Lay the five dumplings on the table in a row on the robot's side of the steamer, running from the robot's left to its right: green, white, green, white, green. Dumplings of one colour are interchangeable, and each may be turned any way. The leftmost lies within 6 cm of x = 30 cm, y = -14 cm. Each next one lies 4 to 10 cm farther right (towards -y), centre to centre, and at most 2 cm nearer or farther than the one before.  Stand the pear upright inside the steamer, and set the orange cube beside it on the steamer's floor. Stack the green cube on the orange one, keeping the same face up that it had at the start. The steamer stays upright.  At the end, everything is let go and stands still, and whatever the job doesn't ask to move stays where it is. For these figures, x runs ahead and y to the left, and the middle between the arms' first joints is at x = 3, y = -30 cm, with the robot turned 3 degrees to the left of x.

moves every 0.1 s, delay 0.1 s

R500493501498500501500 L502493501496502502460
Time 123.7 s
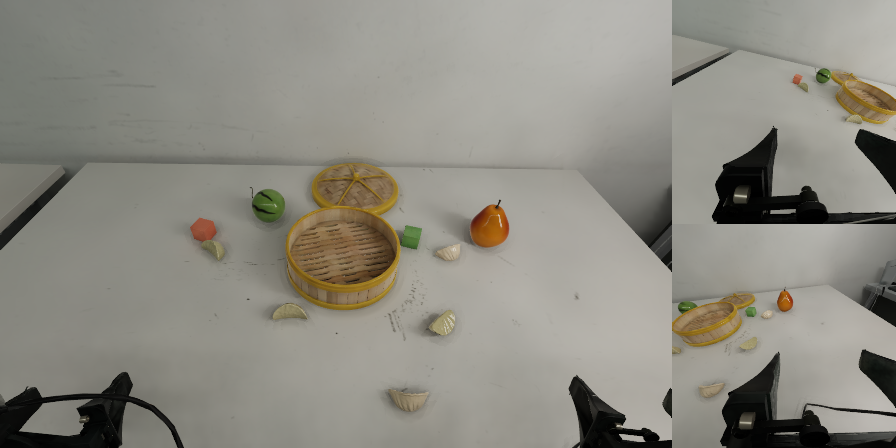C542 R583599290510541591599505487100 L433600291494538593597482514100

R500486502496501502500 L504487503491505505460
R500475508491501503500 L511482508483512510470
R500468513487501504500 L517480513477518513489
R501472522482502505500 L524489516473523515500
R501479529479503506500 L528499516471525516500
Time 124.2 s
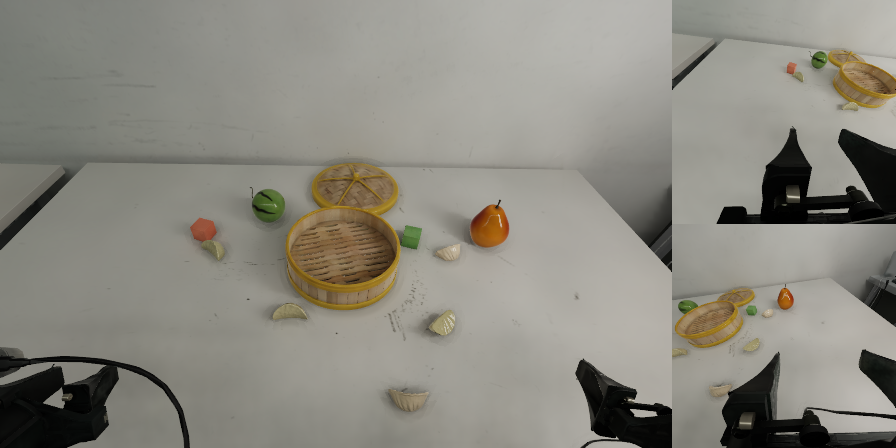C542 R583590294509554584599506485100 L438595295502559581600495500056

R501493535476504507500 L533509515471528516500
R501502538474504507500 L535515513471529515500
R500507541476504506500 L541514515473531516500
R500507543479504505500 L547512516475533515500
R500503551484504505500 L559509520479534514500
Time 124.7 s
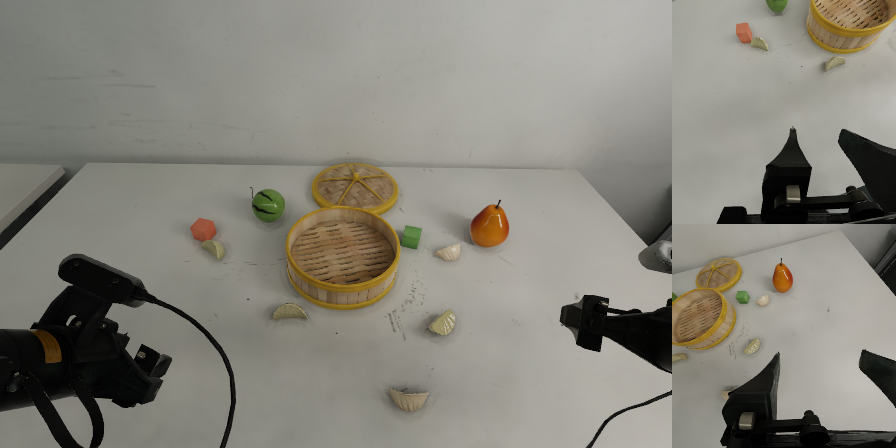C542 R583590311507580560597508478100 L455601302513587547591509458055

R500499558487504504500 L566507524483536513500
R500498562490503504500 L573508521486535512500
R500500563491503504500 L575509518488535511500
R499504563493503503500 L577512510490533509500
R499507563494503503500 L576515504492532509500
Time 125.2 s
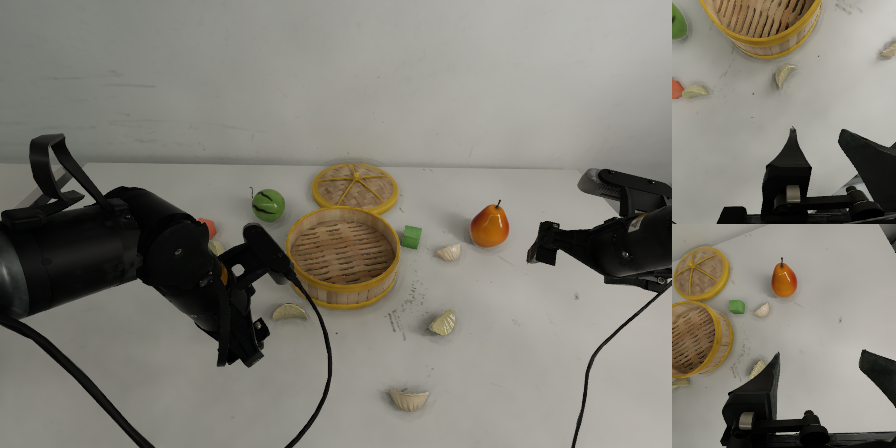C542 R583591338505589546596509472100 L486606311513597521558510419055

R499511563495503503500 L577518496493530508500
R499514562496503503500 L576520490493529507500
R499517560497503503500 L574522483494528507500
R498520559497503503500 L571524477495528507500
R497521552498502502500 L565525472495526506500
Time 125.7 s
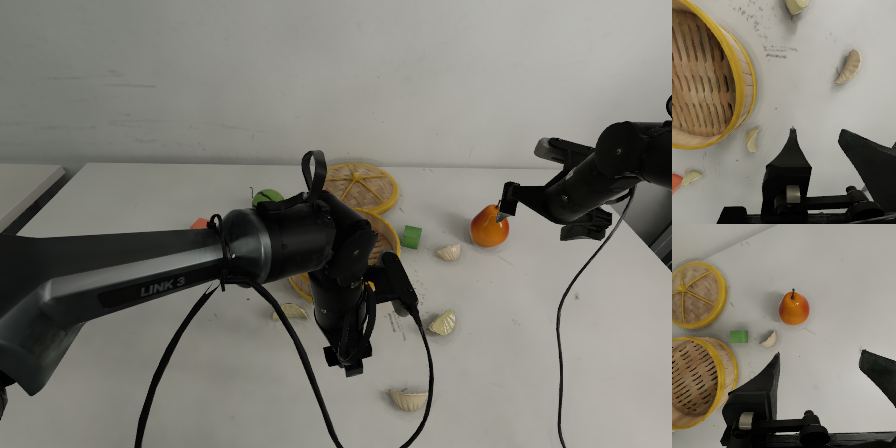C542 R584598365504591541594510468100 L518616308509599509519507402055

R497521544498502502500 L558525469496524505500
R498517532498502502500 L542519473497518504500
R498513523 L530514477497514503500
R499507512 L516507486498508502500
R499502505 L507503492498504501500
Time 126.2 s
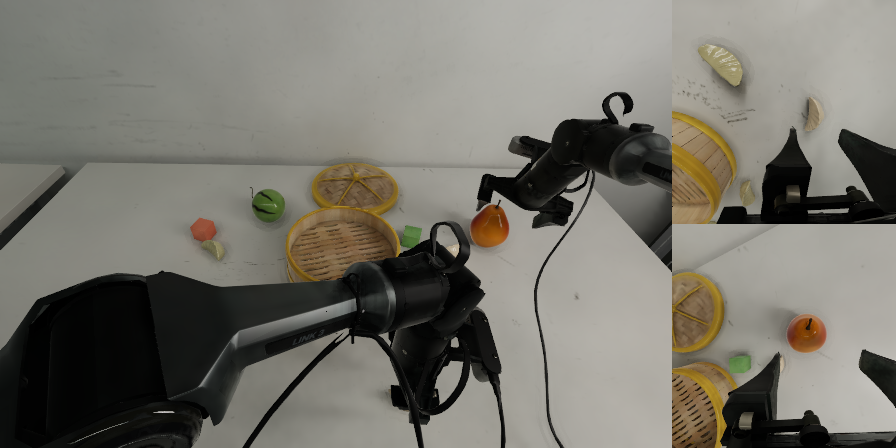C542 R583606378503592538594511466100 L535624298506600504495504400055

R499499502 L502501494
R499499502 L501500495
L501500495
L501500495
L501500496
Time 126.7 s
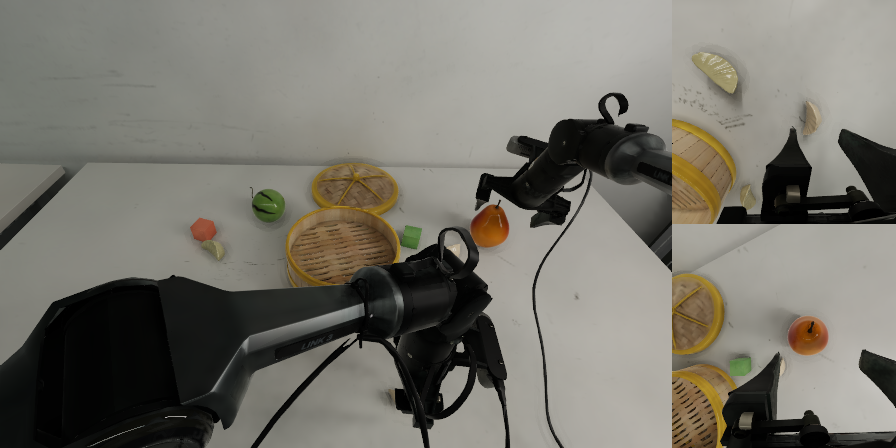C542 R583606379503592538593511466100 L536625298506600503494503400055

L502500497
L501500498
hold
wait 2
R502508505 L501510499500500501500
R503515510 L501520498499500502500
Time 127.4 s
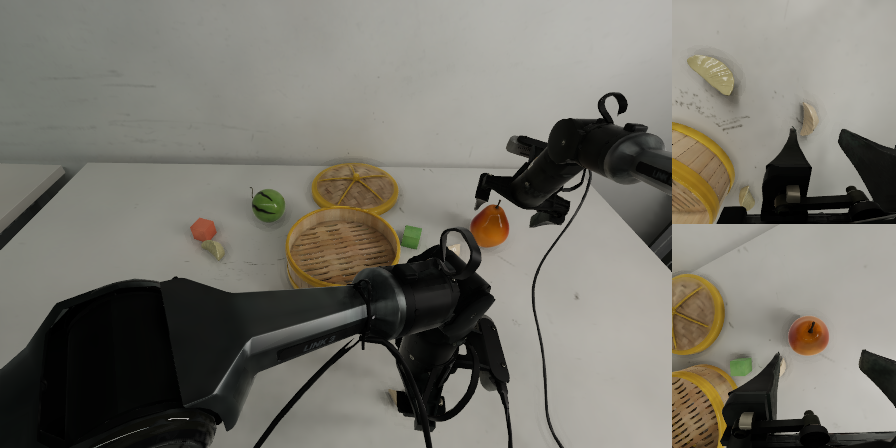C542 R583606379503592538593511466100 L536625297505600502493503400055

R503529516 L501527499
R503538521502501500500 L501529499
R503534521 L502523501
R502527518503500500500 L502517502
R502515514503500500500 L502509501
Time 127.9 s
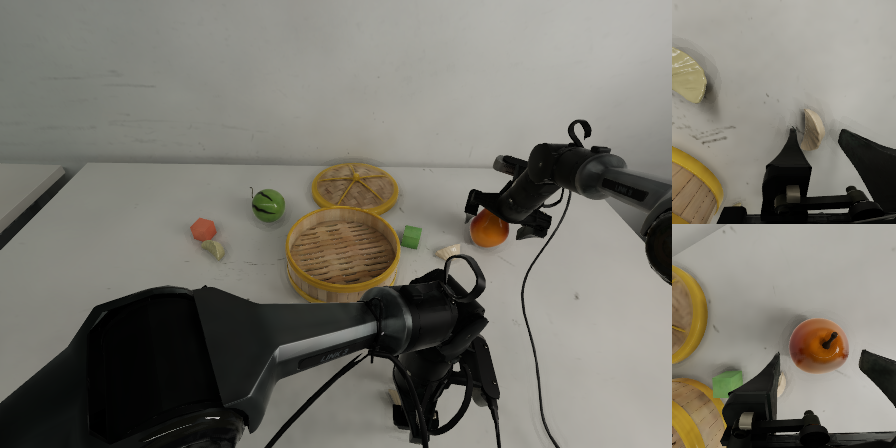C542 R583621384503593536593511465100 L535634296502600500493500400055

R502507511503500500500 L502505501
R502501508503500500500 L502503502
R502498506503500500500 L501502501
R503497505503500500500 L501502501
R503497505503500499500 L501502501
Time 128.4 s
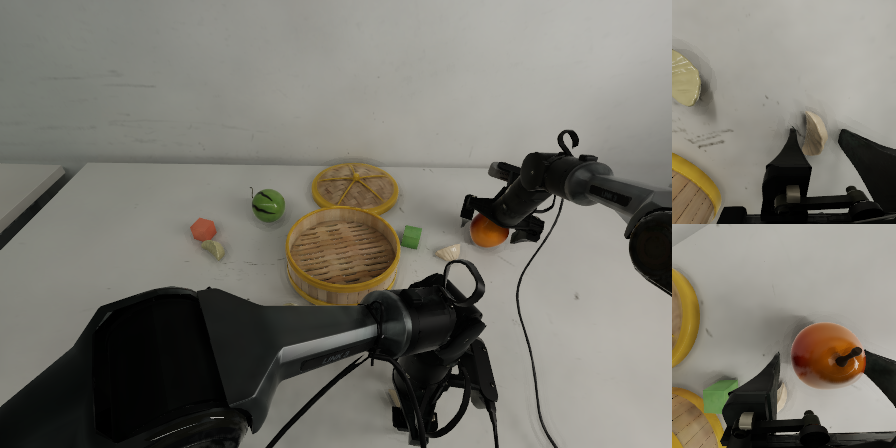C542 R583623386502593536593511465100 L535635296502600501493501400055

R503497505 L501502501
R503497504
R502498503
R502499502
R502500501
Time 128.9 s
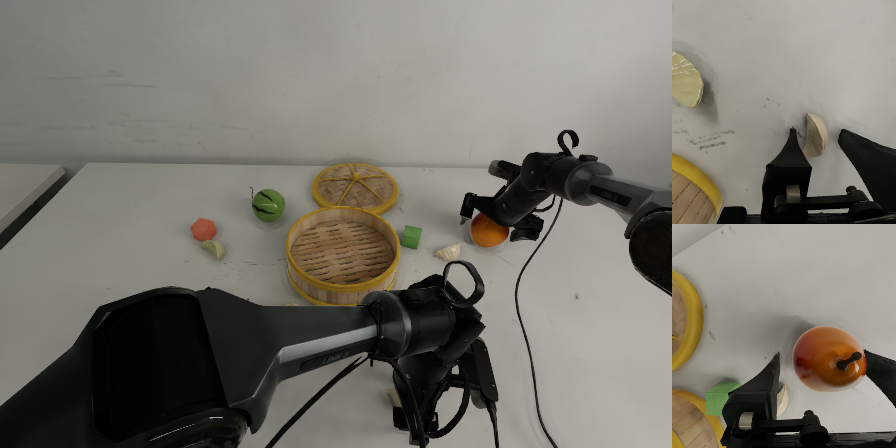C542 R583623387502592538593512465100 L536635296503600501493501400055

hold
hold
hold
R501500499500500500460 L500501500500501501460
R501500499500500500460 L500500500500501501460
R501500499500500500460 L499500500499500501460
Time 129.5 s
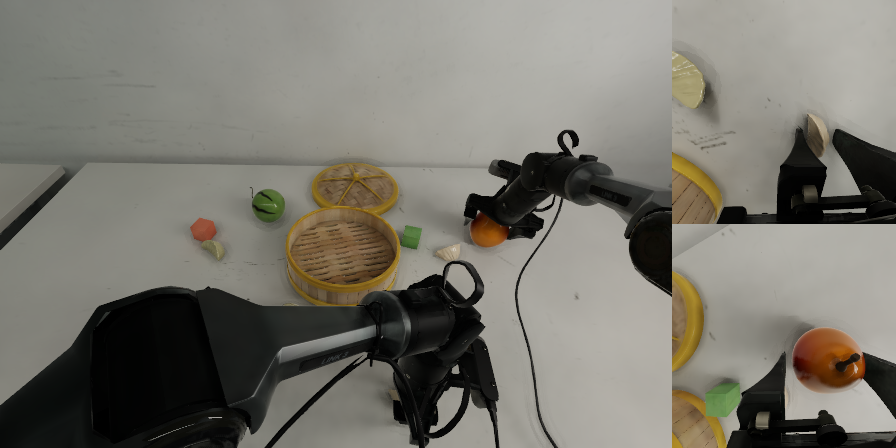C542 R583623387503592539593512466075 L536635296504600502493502400022

R501501499500501500460 L499500499499500501479
R500490495499500500460 L497491500499499501485
R499479491499500500460 L495482501500498501485
R483465483 L481477503499487501485
R468455478500500501490 L469473506500475499490
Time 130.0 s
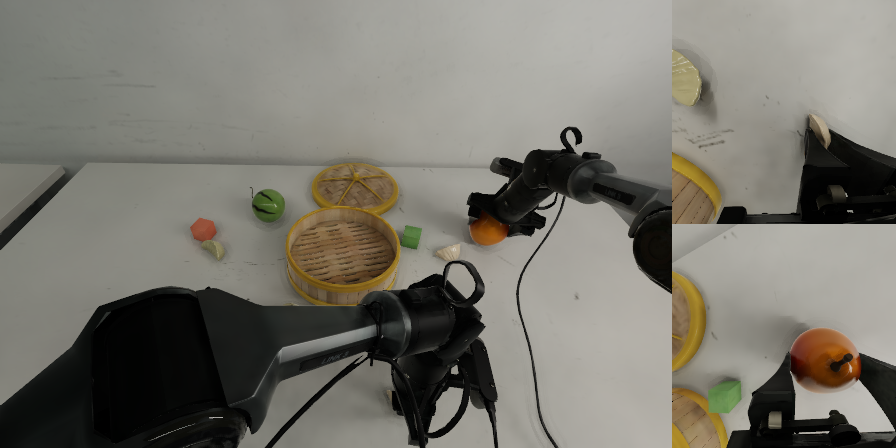C542 R583618386503592539593512465074 L534634295501600500495501400016

R446458477 L461474509501464498490
R428465478500499502490 L458479513501458498490
R419476479 L461484513501456497490
R418482480499500502490 L463487513502456497490
R420485482 L464488512502456497490
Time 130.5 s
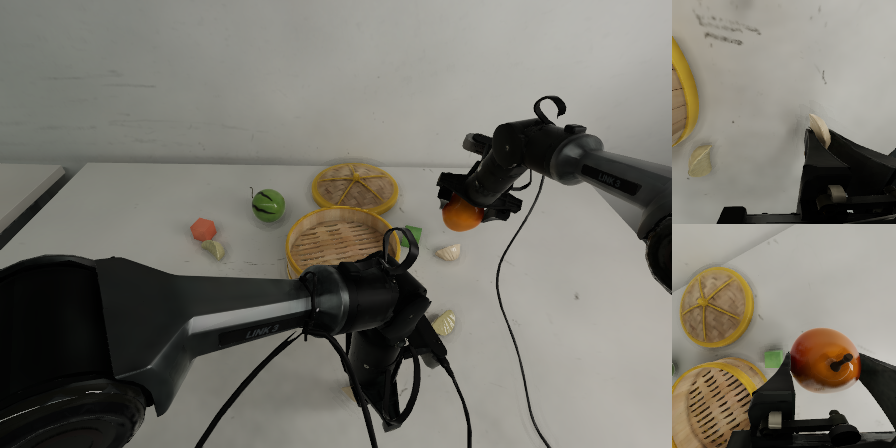C542 R556605379501592540593513466074 L516629300498600501547501412016

R420483485501501501490 L465489511502456497490
R420485487 L464490512503456497490
R420491487501501501490 L462491512503456497490
R429497489 L461492513503459497490
R437501491 L461493513503463497490
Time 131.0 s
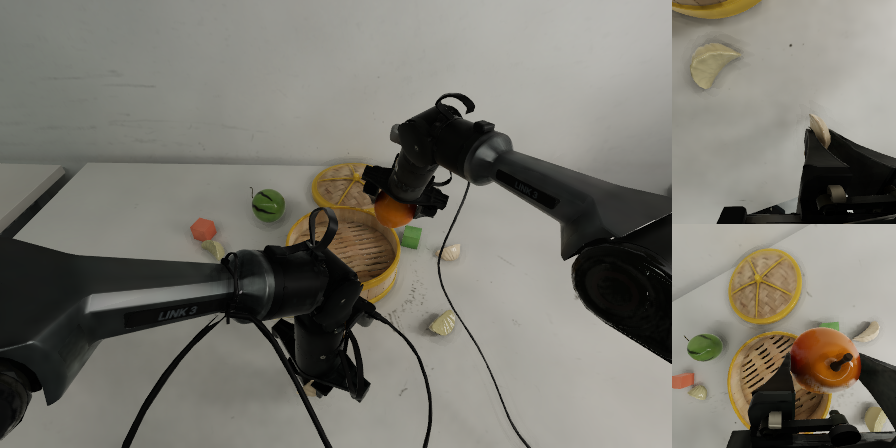C542 R522599375499590544593517467074 L498628303497600501589503454016

R458508496 L470496512503473497490
R476514500 L478500510503482498490
R491512501 L489498508503491498490
R498506500 L496496507503496498490
R500501497 L500493506503498498490
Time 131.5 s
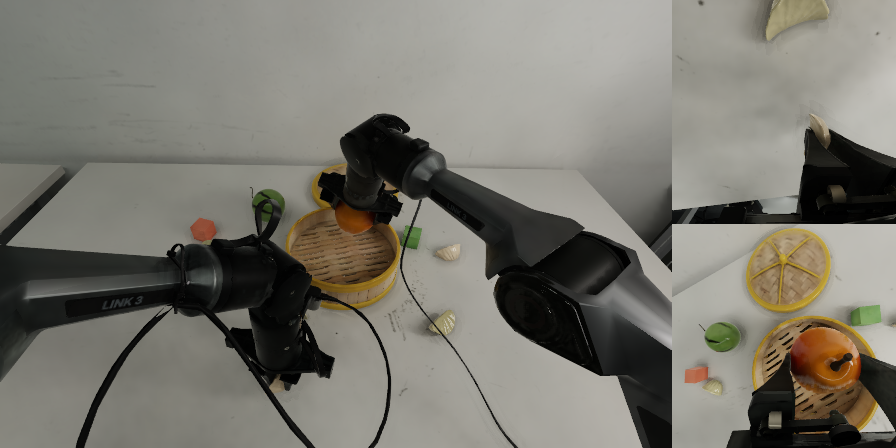C542 R510603375500590543593516467074 L488629305496600501597504477016

R500498497 L500492506503498498490
R499498497 L500492506503498498490
R499498497 L500493506503499498490
R500498498 L500494504
R500499498 L500496503
